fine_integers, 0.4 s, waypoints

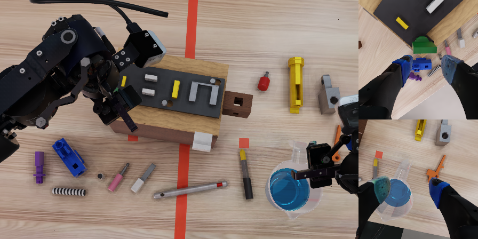R 261 -222 180, 48 7 -87, 22 -98 4, 47. L 315 113 180, 2 -6 -100, -78 -62 2, 36. Camera 128 1 819, 24 1 -97, 6 -100 0
26086,-22199,18041,-30036,-3469,-7875,4748,31469,11282,17952,27864,-13430,715,3604

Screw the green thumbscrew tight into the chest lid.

26068,-22199,18072,-30044,-3500,-7883,4840,31845,11704,17552,28326,-13717,-84,3530
